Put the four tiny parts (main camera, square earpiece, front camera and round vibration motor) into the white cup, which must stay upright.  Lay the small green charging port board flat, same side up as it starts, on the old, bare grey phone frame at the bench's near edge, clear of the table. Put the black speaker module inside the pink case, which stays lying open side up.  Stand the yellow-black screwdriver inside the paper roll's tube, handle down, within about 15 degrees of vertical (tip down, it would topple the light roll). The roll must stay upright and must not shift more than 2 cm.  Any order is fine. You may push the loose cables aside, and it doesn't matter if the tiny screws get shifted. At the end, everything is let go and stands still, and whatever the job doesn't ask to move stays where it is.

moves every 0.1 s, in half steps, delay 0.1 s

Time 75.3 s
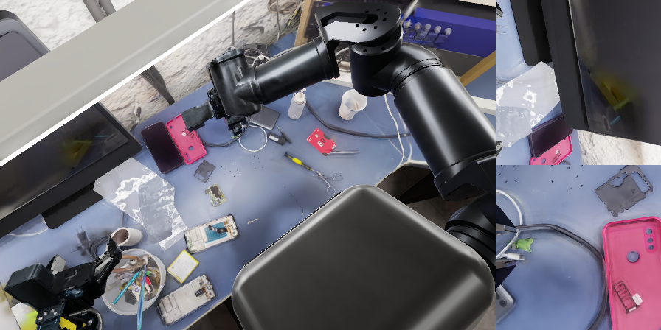C574 R488696337501600500460500592029e553600324 L413656254475557578595498532107e477648159

R471508498
R476506497500504500500
R480504497
R485504498
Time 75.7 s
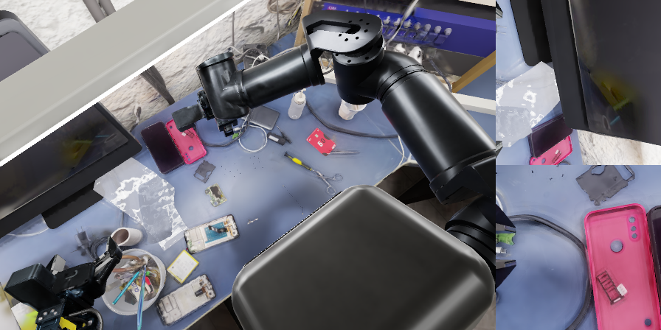C574 R484698337501600501463500593029e548601322 L413656254475557578595498532107e477648159

R487504499499502502500
R488504497
R488502497
R487502499
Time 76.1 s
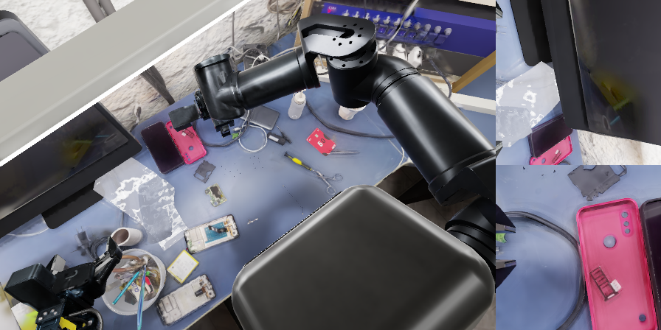C574 R481699337500600500464500593029e546602320 L413656254475557578595498532107e477648159

R488502500500502500500
R494502499e495512492
R498500496e500510496
R500502493
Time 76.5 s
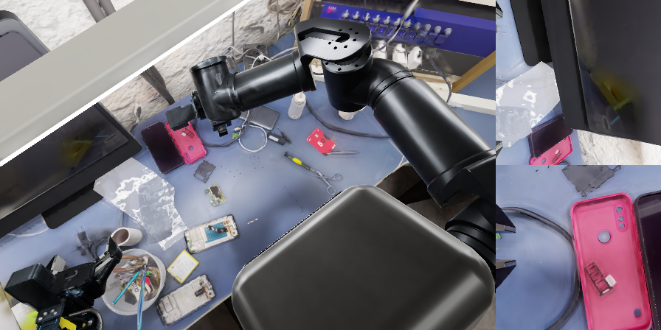C574 R480699337500600501465499594029e544603320 L413656254475557578595498532107e477648159

hold
hold
hold
hold
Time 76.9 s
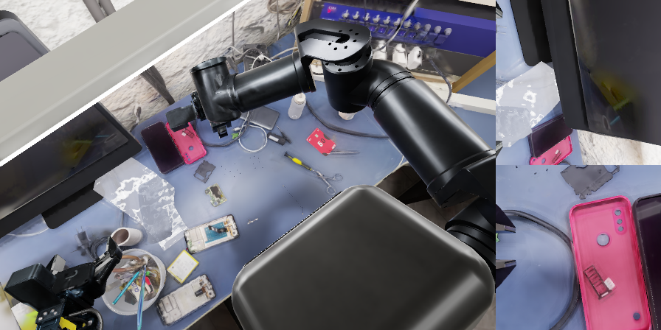C574 R480699336500600500465500594029e544604319 L413656254475557578595498532107e477648159

R500512500
R500524500
R501538498
R502546497
R503532495
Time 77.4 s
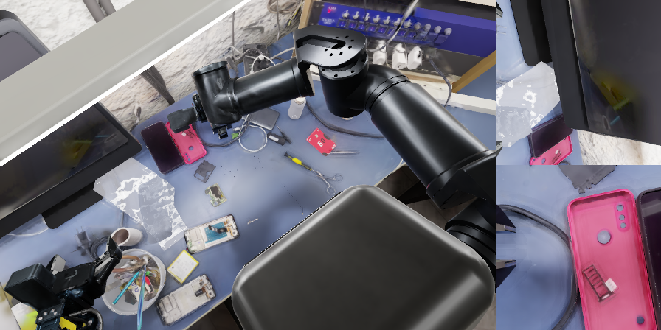C574 R480705337500600500465499594029e544606318 L413656254475557578595498532107e477648159

R510518488
R515512483
R514508485
R514504492
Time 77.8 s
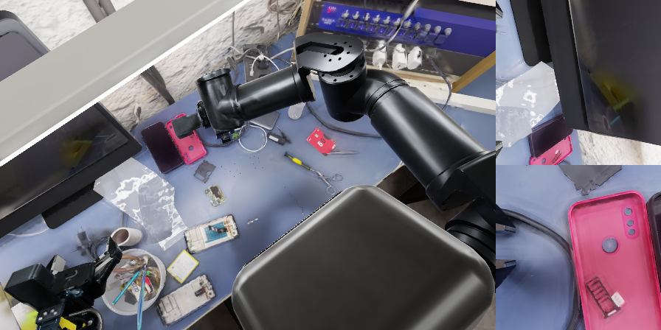C574 R483708334500600500465500594029e545609318 L413656254475557578595498532107e477648159

R517502496
R517502496
R514502497
R512502500e513510501
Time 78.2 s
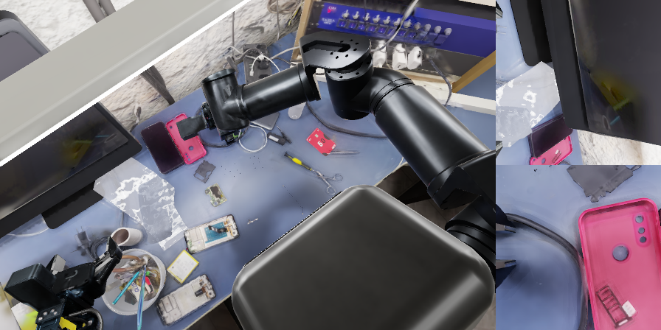C574 R485708334500600501465499594029e548609319 L413656254475557578595498532107e477648159

R511502502e513510501
R510502499
R507500500
R504502500
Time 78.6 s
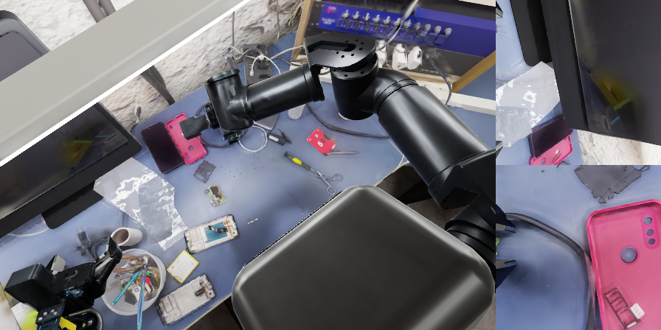C574 R487708334500600500465500594029e550610319 L413656254475557578595498532107e477648159

R500506500
R500506500
hold
hold
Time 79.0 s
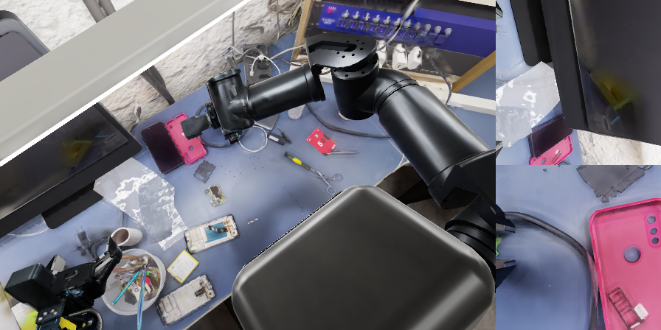C574 R487709335500600500465500594029e551610319 L413656254475557578595498532107e477648159

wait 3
R498502499500498500472
R498502499500498500472
R501502498500500500481
R501502498500500500481
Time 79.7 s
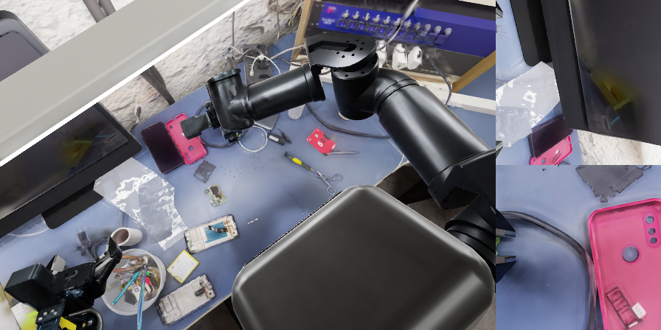C574 R487708335500600500465499594020e550610319 L413656254475557578595498532107e477648159

R501502498500500500481
R501502498
R501502498
R501502498
R501502498
R501502498
R501502498
R501502498
R501502498
R501502498
R501502498
R501502498
R501502498
R501502498
R493500496
R487498494
R474496493
R467494496
R464482501
